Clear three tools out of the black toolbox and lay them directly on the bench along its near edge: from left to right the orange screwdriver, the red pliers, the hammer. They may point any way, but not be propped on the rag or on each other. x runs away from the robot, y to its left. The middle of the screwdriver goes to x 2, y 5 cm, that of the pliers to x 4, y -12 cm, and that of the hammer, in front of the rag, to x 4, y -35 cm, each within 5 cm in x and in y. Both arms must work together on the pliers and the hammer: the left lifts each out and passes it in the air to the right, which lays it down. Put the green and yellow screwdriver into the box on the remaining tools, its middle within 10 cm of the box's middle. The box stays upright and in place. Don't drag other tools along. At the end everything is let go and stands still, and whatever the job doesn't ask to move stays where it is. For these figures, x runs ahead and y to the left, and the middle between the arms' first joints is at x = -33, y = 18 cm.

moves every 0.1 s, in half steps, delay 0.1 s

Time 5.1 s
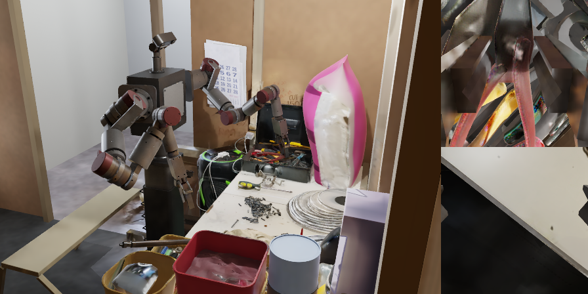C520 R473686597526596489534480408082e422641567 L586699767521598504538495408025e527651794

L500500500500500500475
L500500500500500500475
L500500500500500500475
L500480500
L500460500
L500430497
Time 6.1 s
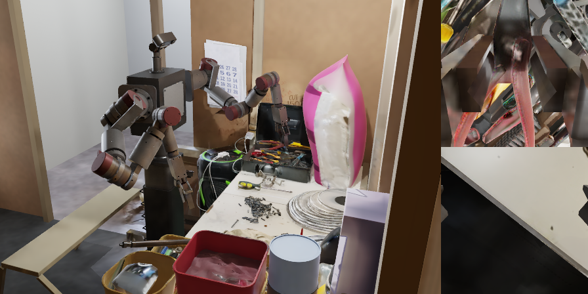C520 R473686597526596489534480408082e422641567 L583678764521598504539496408025e532640790

L496480489
hold
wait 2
L501500496e500500500
L504498483495498496490e500500500
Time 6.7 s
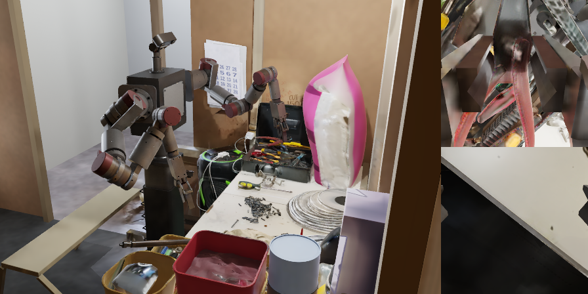C520 R473686597526596489534480408082e422641567 L582676761522598503538495408025e532636787

L505496465492496491490e497502500
L502494450490494490490e496502499
L497496436488494490490e496500499
L493496423483494489490e496502499
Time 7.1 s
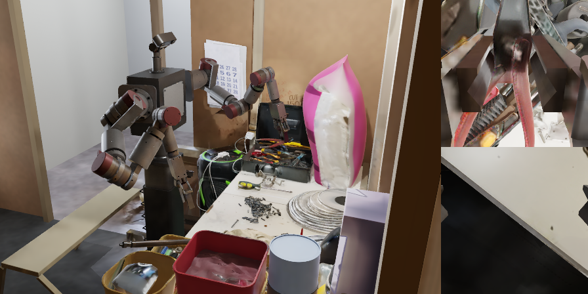C520 R473686597526596489534480408082e422641567 L583675752528596498543486411025e532636787

L483498412482492491490e494502498
L470500407479492494490e493502497
L457506404480494497490e493504497
L445512405480496499490e491504498
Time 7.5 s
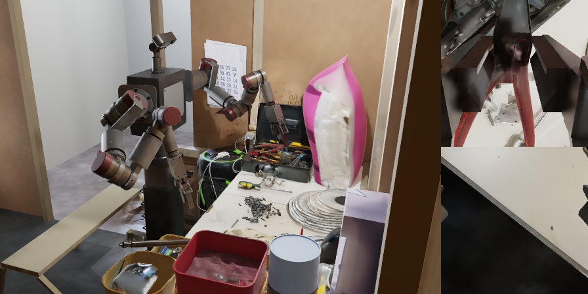C520 R473686597526596489534480408082e422641567 L576675730534593484549469418025e531637787

L434518409480496502490e491504498
L424524416482496506490e491504498
L421528426485496509490e491504495
L421530439488496511490e491502495
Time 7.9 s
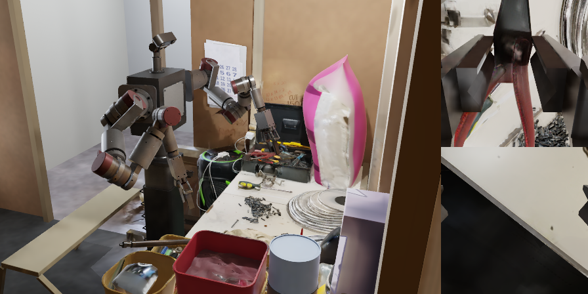C520 R473686597526596489534480408082e422641567 L561680713530592474554461426025e529638786

L426528451491496511490e493502497
L435526463493498509490e494504498
L449520474494498508490e496504499
L472514488e496502499
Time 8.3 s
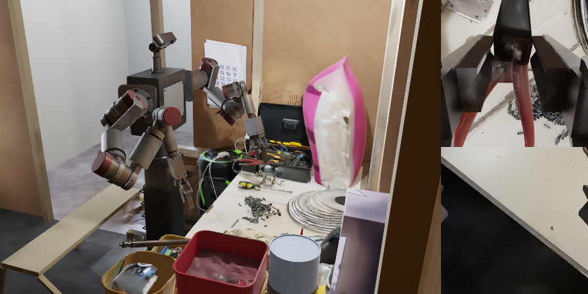C520 R473686597526596489534480408082e422641567 L549684707525592470558461429025e528638786

L489504494e498500499
hold
hold
hold
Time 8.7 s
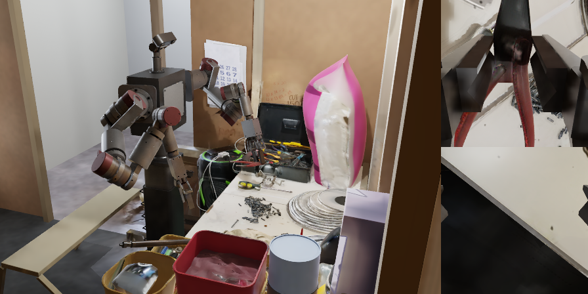C520 R473686597526596489534480408082e423642568 L548685706525592470559461429025e528638786

hold
R507502508e506504505
R527508527504498495500e517516514
R554512554510496488500e530534527
R573518584514494486500e545548543
R589518612517492483500e559556560
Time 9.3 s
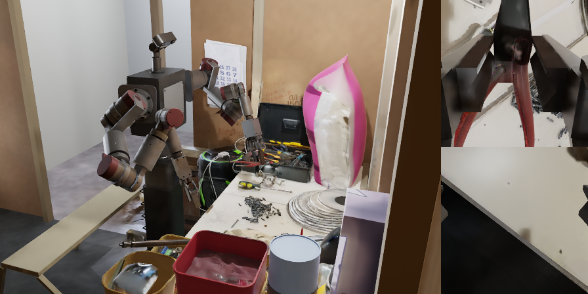C520 R482689607532594494534483408082e429647574 L548685706525592470559461429025e528638786

R601512637520490478500e567560577
R602502658522490476500e567562592
R596490674523490475500e570556605
R592476686524488473500e564550615
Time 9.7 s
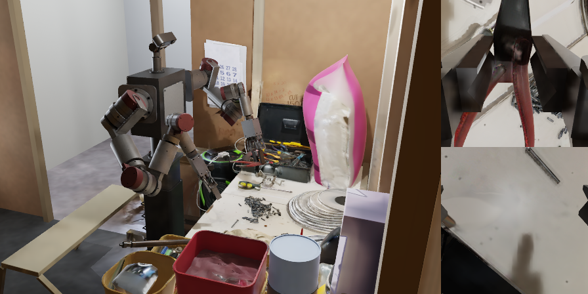C520 R503690637548587510537490408082e441658591 L548685706525592470559461429025e528638786

R577462689523486475500e556542622
R561450687522486476500e548532623
R547442676522488476500e537522617
R530438655520490478500e524514604
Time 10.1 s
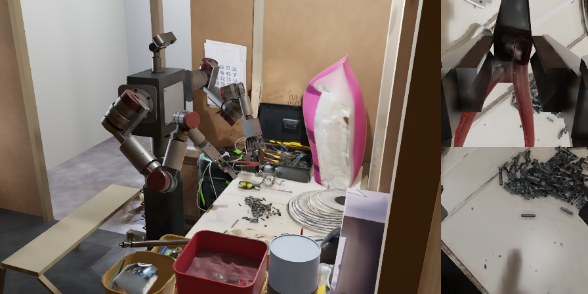C520 R517681674561574527544497410082e451665613 L548685706525592470559461429025e528638786

R517442629517492483500e518508589
R508454596513494487500e512502568
R502470558506496492500e506502541
R500488523e502500517
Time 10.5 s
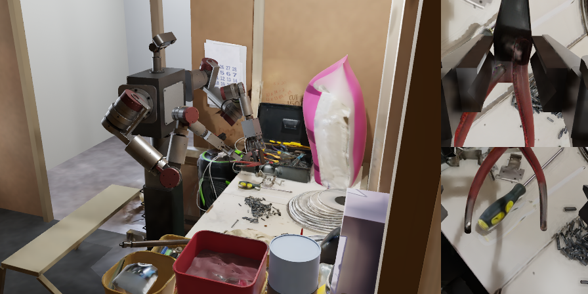C520 R520671693567565536547500412082e454667627 L548685706525592470559461429025e528638786

R499496507
hold
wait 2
R504504501500500503500e502498501
R515514504495500509500e514490511
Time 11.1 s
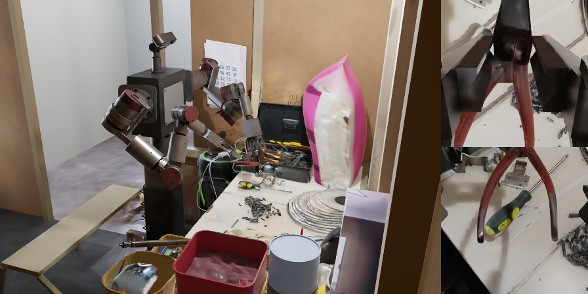C520 R520671694567565536547500412082e456666630 L548685706525592470559461429025e528638786

R525526507492500517500e530478524
R527534511487500523500e539468534
R524540512483500527500e545458543
R518540512479500529500e547452547
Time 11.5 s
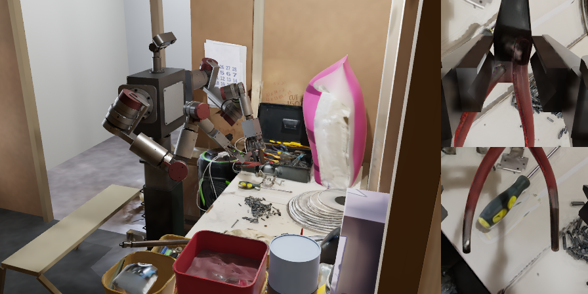C520 R525679695555578529547500412082e462660635 L548685706525592470559461429025e528638786

R511536509479498527500e542452547
R503528505478498524500e534456540
R499520502482498519500e525462533
R499510502488498511500e514476521
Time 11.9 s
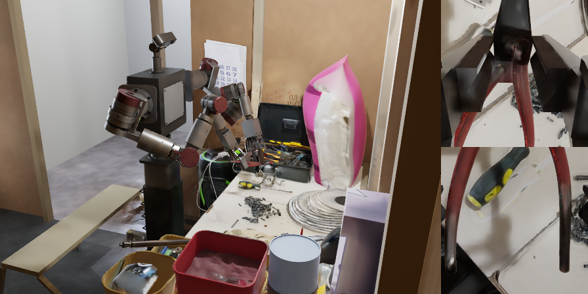C520 R526686696539590516548495412082e468652643 L548685706525592470559461429025e528638786

Re505492507
hold
hold
hold
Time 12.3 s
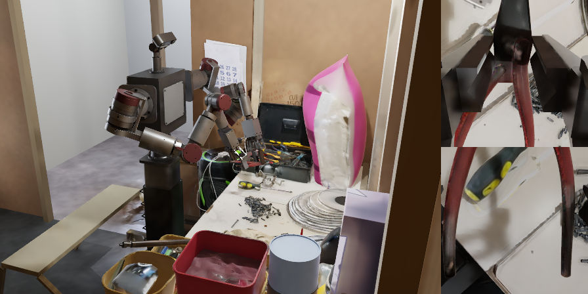C520 R526686696538591515548494413082e470650645 L548685706525592470559461429025e528638786

hold
R500500500500500500460
R500500500500500500460
R500500500501500498460
R500500500501500498460
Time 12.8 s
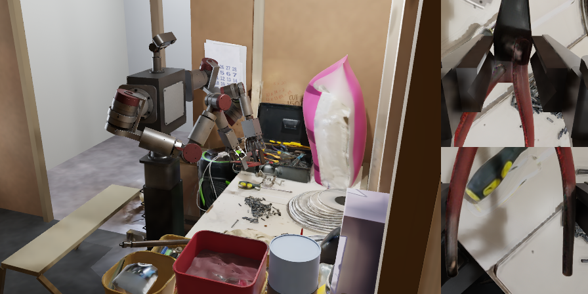C520 R526686696538591515548494413072e470650645 L548685706524592470559461429025e528638786

R500500500500500500460
hold
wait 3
L500502500500500500516
L500500500500500500516
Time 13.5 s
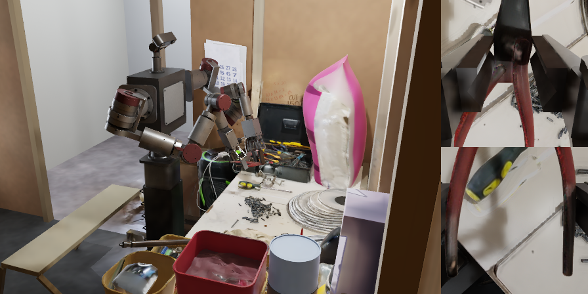C520 R526686696538591515548494413072e470650645 L548685706525592470559461429026e528638786

L500500500502500501514
hold
hold
hold
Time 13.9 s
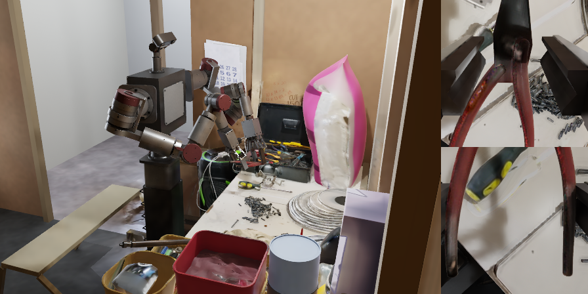C520 R526686696538591515548494413072e470650645 L548685706524592470559462429039e528637785

hold
L496474512
L490448522
L500430536
L511424547e547456522
L512454530e538466520
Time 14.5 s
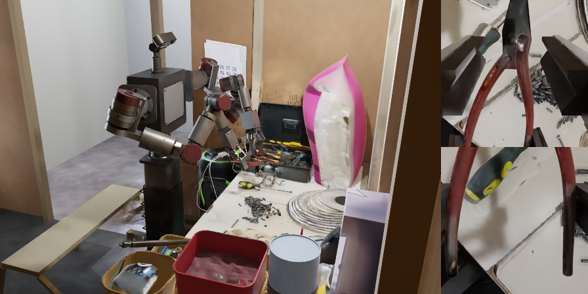C520 R526686696538591515548494413072e470650645 L546673712523593470559462429039e530634786

L511484512
hold
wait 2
R496506492503498502490e496508489
R484518469511492506490e483528461
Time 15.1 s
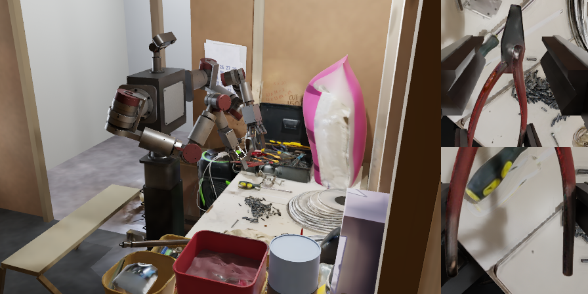C520 R526686695538591515549494413072e468652641 L548671714524592470559461429039e534630788

R469534437518488509490e460554425
R458544399521488506490e436570398
R444546371517486501490e413574379
R434544355509486495490e395562375
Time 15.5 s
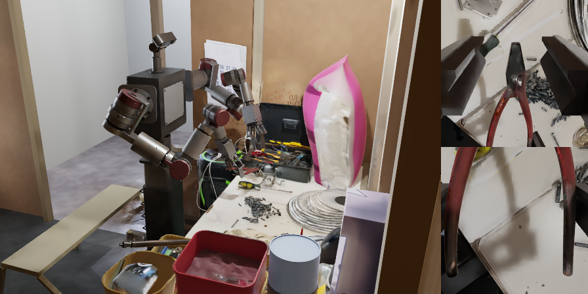C520 R518693678532589532560507420072e458662626 L548671714524592470559461429039e534630788

R430536357502488491490e392544385
R435526379495490493490e406526409
R456516421494494495490e440510444
R481506467e473504476
